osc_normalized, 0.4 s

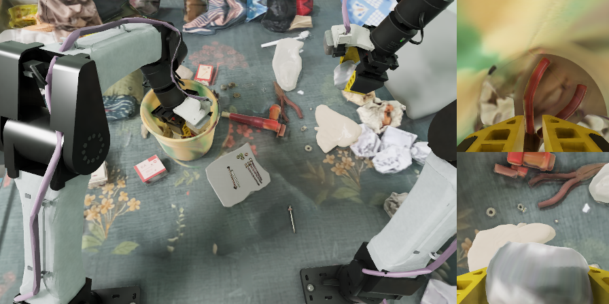R 400 -296 187, 6 20 -98, 99 -13 3, 61. L 374 61 41, -28 -30 -91, -74 67 1, 13. Camera 48 18 552, 45 -9 -89, -9 -99 6

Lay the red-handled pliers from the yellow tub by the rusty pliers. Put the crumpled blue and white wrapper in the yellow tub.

[0.000, 0.000, 0.000, 0.000, 0.000, 0.000, -0.21, -0.002, -0.001, -0.004, 0.003, 0.001, -0.003, 0.70]
